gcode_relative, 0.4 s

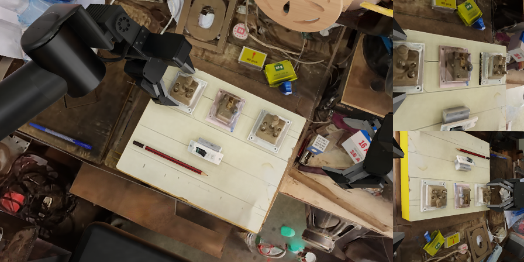R 462 -234 149, 4 73 -68, 100 -6 0, 88. L 478 70 74, -2 -61 -79, -100 4 0, 65. Camera 237 -66 930, 19 8 -98, 39 -92 0

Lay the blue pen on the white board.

T1 G91 G1 X0.0 Y0.0 Z0.0 A0.0 B0.0 C0.0 S88.3
T2 G91 G1 X-0.7 Y6.9 Z9.3 A-0.1 B0.5 C-0.1 S69.2
